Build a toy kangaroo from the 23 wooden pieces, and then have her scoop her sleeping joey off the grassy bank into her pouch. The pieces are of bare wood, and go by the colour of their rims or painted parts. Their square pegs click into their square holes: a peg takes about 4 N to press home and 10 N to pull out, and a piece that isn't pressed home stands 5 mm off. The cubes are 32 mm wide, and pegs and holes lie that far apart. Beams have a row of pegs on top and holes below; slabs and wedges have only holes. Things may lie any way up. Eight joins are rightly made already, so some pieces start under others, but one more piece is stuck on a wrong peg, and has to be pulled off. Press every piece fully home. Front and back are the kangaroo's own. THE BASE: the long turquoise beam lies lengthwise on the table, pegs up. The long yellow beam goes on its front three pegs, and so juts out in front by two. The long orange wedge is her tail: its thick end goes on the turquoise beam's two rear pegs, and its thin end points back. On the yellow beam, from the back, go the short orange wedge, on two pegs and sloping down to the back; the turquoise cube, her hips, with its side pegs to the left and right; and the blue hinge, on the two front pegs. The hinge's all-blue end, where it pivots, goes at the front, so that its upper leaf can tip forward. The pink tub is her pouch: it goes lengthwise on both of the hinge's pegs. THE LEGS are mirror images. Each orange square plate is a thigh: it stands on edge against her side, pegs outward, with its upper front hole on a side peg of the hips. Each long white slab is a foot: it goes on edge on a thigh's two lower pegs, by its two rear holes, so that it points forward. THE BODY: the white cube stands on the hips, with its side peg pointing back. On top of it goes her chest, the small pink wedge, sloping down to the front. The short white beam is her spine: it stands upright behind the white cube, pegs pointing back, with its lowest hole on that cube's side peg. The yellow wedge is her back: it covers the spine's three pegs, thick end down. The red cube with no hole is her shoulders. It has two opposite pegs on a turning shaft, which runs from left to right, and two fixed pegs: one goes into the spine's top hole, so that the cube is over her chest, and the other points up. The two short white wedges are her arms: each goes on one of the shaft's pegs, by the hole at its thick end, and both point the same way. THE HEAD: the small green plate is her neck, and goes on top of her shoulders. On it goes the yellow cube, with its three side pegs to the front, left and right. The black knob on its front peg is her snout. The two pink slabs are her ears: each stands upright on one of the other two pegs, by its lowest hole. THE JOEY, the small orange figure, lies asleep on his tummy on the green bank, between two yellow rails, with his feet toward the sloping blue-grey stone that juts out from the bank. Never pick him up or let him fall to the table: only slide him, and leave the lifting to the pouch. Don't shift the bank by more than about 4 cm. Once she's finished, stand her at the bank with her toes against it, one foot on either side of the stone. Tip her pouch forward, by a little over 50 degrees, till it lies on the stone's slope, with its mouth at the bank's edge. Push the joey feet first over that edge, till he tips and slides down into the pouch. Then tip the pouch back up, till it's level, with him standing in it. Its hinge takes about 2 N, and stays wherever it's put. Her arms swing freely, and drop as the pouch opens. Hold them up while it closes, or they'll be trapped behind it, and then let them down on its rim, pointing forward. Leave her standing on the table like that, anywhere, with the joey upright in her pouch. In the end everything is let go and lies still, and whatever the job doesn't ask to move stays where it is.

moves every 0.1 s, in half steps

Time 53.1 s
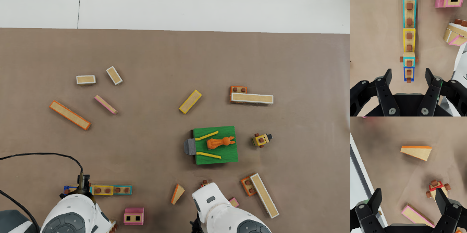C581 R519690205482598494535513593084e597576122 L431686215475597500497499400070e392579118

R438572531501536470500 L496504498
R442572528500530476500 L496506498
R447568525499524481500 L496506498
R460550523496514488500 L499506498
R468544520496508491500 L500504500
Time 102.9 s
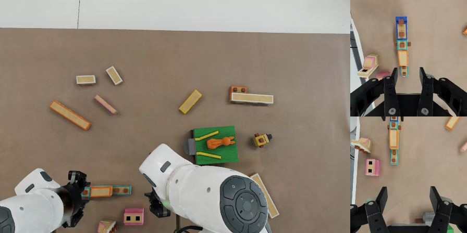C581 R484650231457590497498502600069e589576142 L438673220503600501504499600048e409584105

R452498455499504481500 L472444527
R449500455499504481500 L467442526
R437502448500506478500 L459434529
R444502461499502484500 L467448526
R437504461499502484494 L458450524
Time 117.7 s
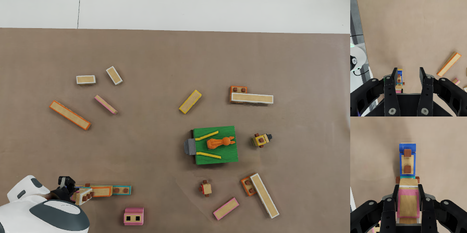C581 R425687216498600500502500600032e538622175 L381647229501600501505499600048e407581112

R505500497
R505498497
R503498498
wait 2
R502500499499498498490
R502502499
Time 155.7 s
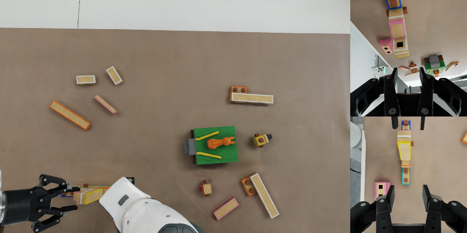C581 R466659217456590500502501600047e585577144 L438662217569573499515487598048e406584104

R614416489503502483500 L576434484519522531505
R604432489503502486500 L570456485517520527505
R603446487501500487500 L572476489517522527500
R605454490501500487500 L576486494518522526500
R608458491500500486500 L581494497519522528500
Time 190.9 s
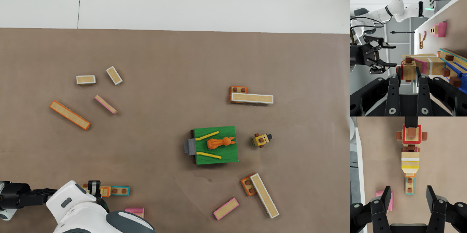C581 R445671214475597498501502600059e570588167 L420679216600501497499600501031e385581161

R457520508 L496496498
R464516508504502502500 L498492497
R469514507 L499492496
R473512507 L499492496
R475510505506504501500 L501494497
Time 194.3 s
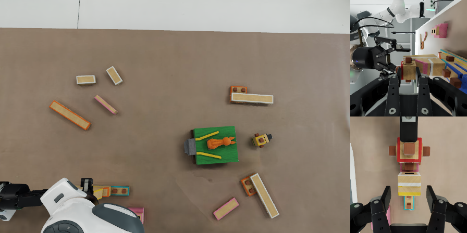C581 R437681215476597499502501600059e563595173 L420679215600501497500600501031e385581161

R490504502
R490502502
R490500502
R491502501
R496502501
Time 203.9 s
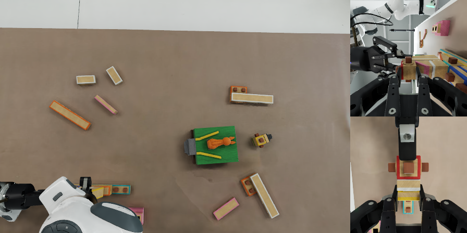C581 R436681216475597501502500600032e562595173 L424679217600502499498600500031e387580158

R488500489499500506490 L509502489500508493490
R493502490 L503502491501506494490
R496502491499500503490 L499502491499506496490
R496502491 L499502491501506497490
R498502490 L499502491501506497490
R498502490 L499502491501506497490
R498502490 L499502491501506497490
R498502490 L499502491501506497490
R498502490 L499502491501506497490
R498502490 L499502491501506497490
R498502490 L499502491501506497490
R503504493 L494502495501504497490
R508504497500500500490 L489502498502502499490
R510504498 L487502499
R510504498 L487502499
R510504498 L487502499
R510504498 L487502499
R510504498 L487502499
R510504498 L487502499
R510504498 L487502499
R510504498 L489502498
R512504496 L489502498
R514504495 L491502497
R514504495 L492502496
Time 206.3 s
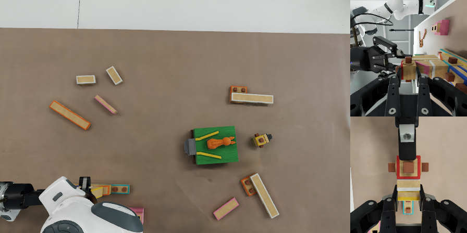C581 R435681217474597502502499600032e562595173 L423679217600503499497600501031e386580158

R515504494 L493502497
R515502497 L493502497
R515502497 L492500498
R515502497 L493500500
R514502500 L493500500
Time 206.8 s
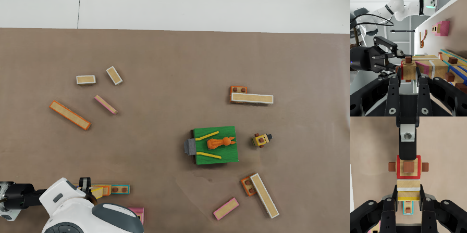C581 R435681216474596502502499600032e562595173 L424679216600502498498600501031e386580159

R514504500 L493500500
R514504500 L493502500
R510504498 L498502501
R505502497 L503502501
R502502496499500498490 L503500501
R499502496 L504498502
R501502497 L503496501499498503514
R502502499 L501496502499498503508
L501494502499498503512
R501500502 L501494502499500503506
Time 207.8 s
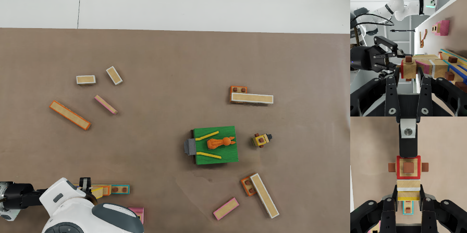C581 R435681216474596502502499600032e562595173 L423679217600502499498600501042e386580159

L499494498
L496496498
L488496496
L481496496
L474496498498500501505
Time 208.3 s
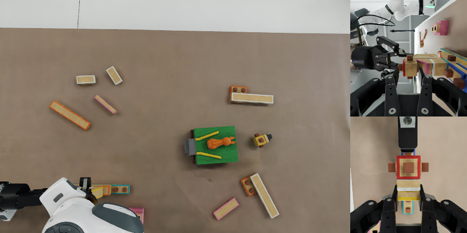C581 R435681216474596502502499600032e562595173 L420678217600502499498600502043e386580158

L471496501498500501505
L473498499498500501505
L478500500
L488502501
L491504501
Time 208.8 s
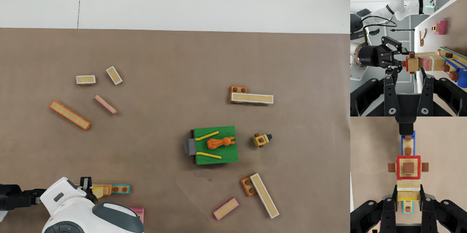C581 R436682217474597502502499600032e562595173 L415676217600502500498600503048e384580158

L490504500
R496500498 L488504501
R495500496 L486504500
R495500496 L491504501
R495500496 L496504501
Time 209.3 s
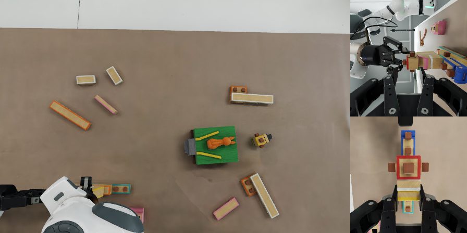C581 R436682217475597502502499600032e562595173 L412676217600502500498600503048e384580159

R495500496 L503504501
R495500496 L504504499
R495500496 L506506498
R494500499 L506506498
L506504501
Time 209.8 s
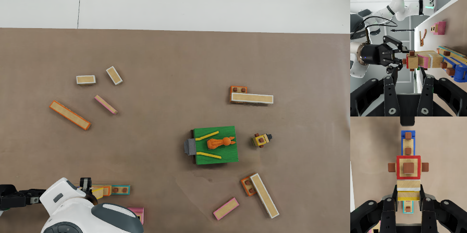C581 R436682216475597501502499600032e562595173 L411676217600502500498600502048e383581159

R497500502 L506504501
R498500504 L506502501
R498500504 L506502501
R498500504 L506502501
L504502502
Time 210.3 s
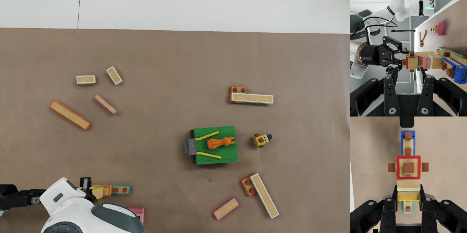C581 R436682216475597501502499600032e562595173 L412676216600502499498600502048e383581160

hold
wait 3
L499498503502500503500
L499494506506500505500
L497482507516502513500
L497470509525502519500
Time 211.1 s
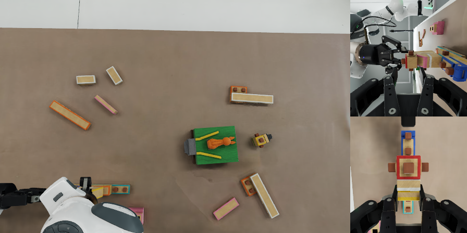C581 R436682216475597501502499600032e562595173 L411676218600504499496600503048e384580159

R497492499 L497456509537504525500
R499484498 L497442507545506530500
R505468504501504502490 L498436504550506533500
R512454506500506500490 L498434501553508534500
R530442518500514500490 L498436501553510534500
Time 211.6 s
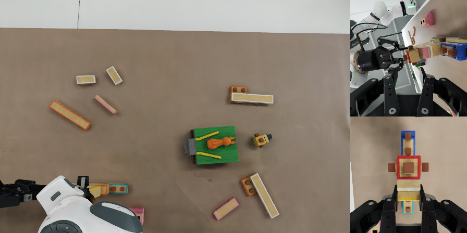C581 R434678218473596502503499600032e562595173 L410668222598521498480594527048e388578146

R548434530501522497490 L498438501552512532500
R568438543501534497490 L497446499550514533500
R582444548501544494490 L496452501550514533500
R587458549501552494490 L493460497550516533500
R592474545501556494490 L492464496548518535500
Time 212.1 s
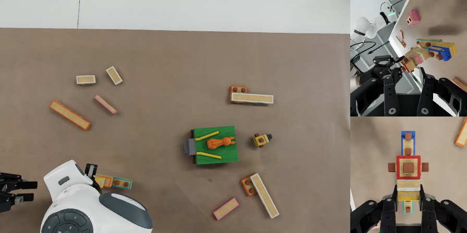C581 R441669228473596506523500597032e566592172 L408660224592540498467577554048e393577132

R593486543501558494490 L491468494547520533500
R595492542501560494490 L490470492547522533500
R593494543501560494490 L490472492544524532500
R591492544502562496490 L490472492544526532500
R592496545502560496490 L490472492543528534500
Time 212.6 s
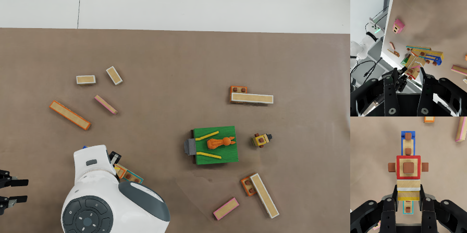C581 R453669238477597512554502584032e570589170 L405655225582558498464554576048e396578124

R592500545504558495490 L488472494543528534500
R592510548504556495490 L487472492542530532500
R591518547507550495490 L487472492539530531500
R574514534507538495490 L492478488529522524500
R565518528509530496490 L490484485528522522500
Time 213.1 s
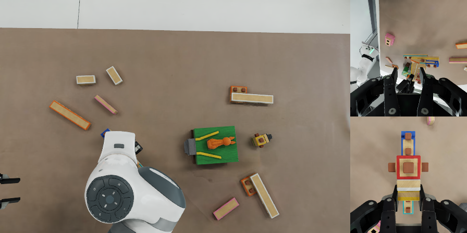C581 R464673247482597515575503566032e572588169 L403651226570572498471531591048e398579119

R558518523509524496490 L487490482525522522500
R554518521509522496490 L487494482524522520500
R549520517511518495490 L487496477523520518500
R542518512511514495490 L488498476520520518500
R537516508511512495490 L489500474519518516500
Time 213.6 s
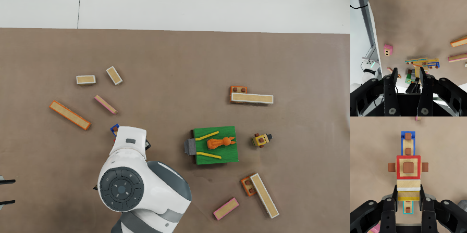C581 R468678250484597516580503560032e572588170 L400651224561579498480518596048e399580115

R531512506511510495490 L493500476516514513500
R528510505511508495490 L493502476515512511500
R526510506509508496490 L495504475514510510500
R523506506509506496490 L497504475510508508500
R523506506509506496490 L501506477509506506500
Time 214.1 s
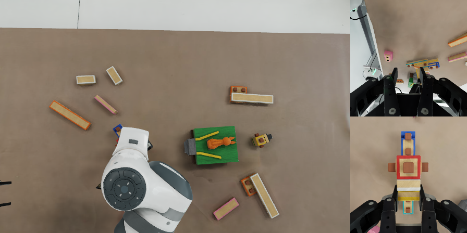C581 R469680250484597517581503559032e572588170 L398650223557582499485512598048e400580113

R522506507509506496490 L504506478508504504500
R522506507509506496490 L505506479507504503500
R522506507509506496490 L507506478505502504500
R520504508510506498490 L507506478505502504500
R520502508510506498490 L506504481505502504500
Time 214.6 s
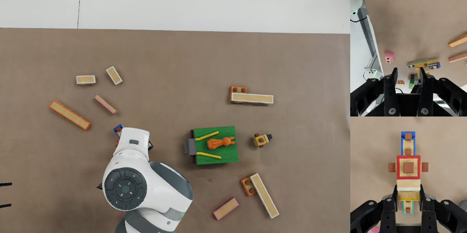C581 R469681250484597517581503559032e572588170 L398651222556583499486510599048e400581112

R520502508509506496490 L504502485
R522502507509506496490 L503500491
R523502506509506496490 L499500496
R522502504509506496490
R520502501507504495490 L498500504
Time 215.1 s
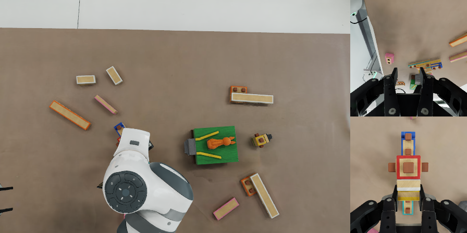C581 R470681251485597520582501557032e572588170 L399651220555584501486508599048e401582108

R519502499504502495490 L498500504
R516500499 L498500504
R515500497 L498500504
R513500498 L498500504
R512500499 L498500504
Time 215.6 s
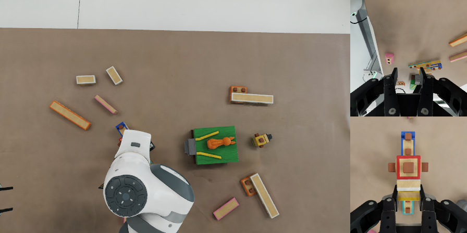C581 R471681251486597521582499557032e573587169 L399651220555584501486508599048e401582108

R509500499 L498500504
R504500499 L498500504
L498500504
L498500504
L498500504
L498500504
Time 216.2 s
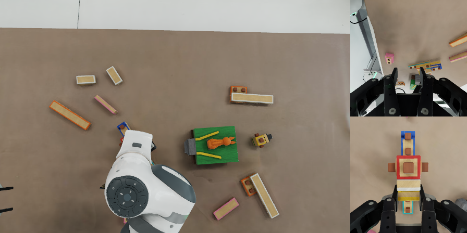C581 R472682251486597522582499557032e573587169 L399651220555584501486508599048e400582108

L498498504
L498498504
L498496504
L499496503
hold
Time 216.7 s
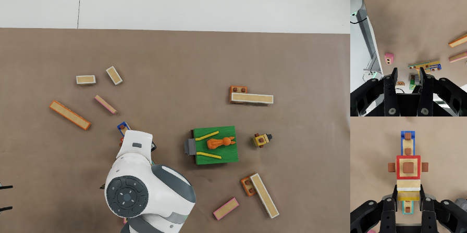C581 R472682250487597522582499557032e573587169 L399651221555584500486508599048e400582109

hold
hold
hold
R493498500
R488500501
R488500501501500502516
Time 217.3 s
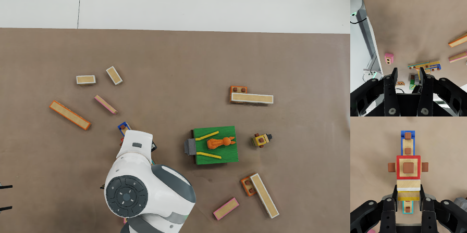C581 R472682250487597521582498557032e573587169 L399651221555584500486508599048e400582109

R487500502501500502516
R487500502501498502516
R486500500501498502511
R486500500
R486500500
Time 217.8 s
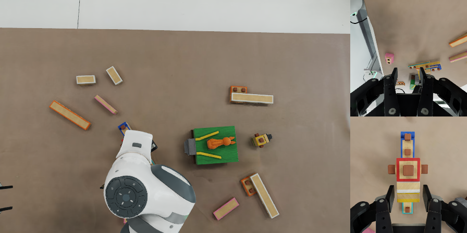C581 R472681251487597522582498557048e573587169 L399651221555584500487509599048e400582109

R487500499
R487502499
R490504500
R491506501
R494506502
